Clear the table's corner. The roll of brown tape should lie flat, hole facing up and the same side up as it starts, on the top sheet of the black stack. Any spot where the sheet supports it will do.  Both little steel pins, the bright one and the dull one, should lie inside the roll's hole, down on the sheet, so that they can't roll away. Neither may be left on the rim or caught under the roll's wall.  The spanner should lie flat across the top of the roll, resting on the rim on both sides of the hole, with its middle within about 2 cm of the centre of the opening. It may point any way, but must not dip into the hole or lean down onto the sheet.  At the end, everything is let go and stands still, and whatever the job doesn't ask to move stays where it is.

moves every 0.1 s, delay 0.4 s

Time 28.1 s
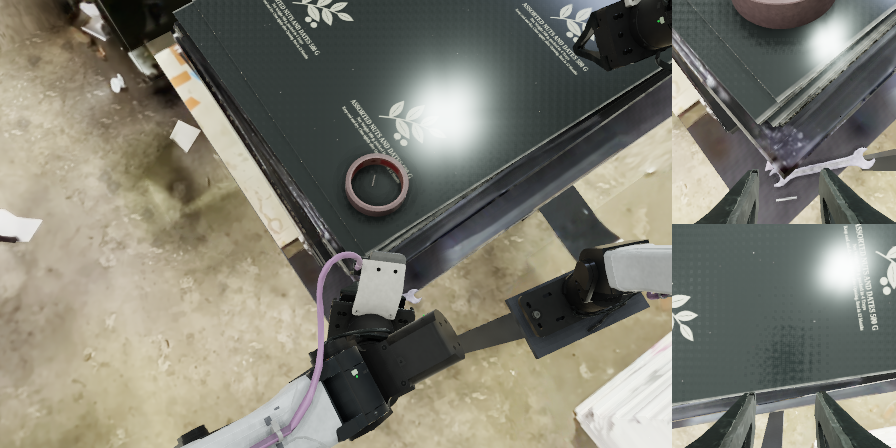C573 R578632348481589540591501541030 L510675277504571570599505489030

L496520497507494499500
L497521504508492498500
L497517504507494499500
L497517506507494499500
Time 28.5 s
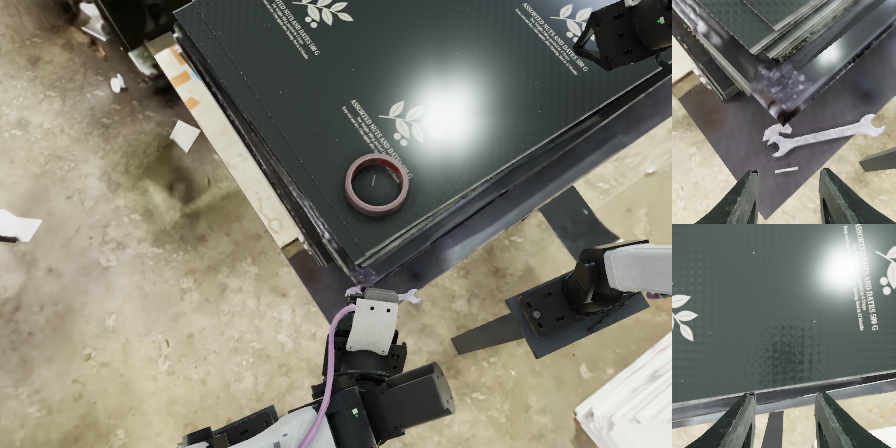C573 R578632348481589540591501541030 L508684270504568573599506489030

L499512509507494497500
L498512510507494498500
L496512509506494499500
L496510508505495499500
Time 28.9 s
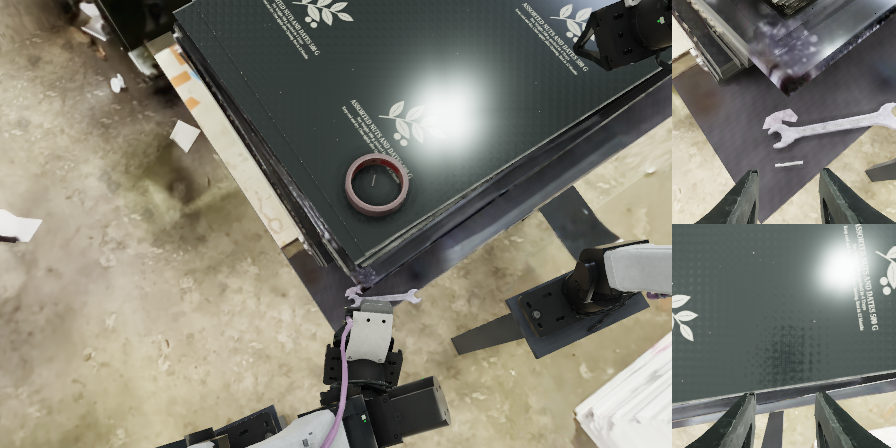C573 R578632348481589540591501541030 L508690270501565576600505494030

L495508508505495500500
L494508508504495501500
L493506507503496501500
L492506505503496501500
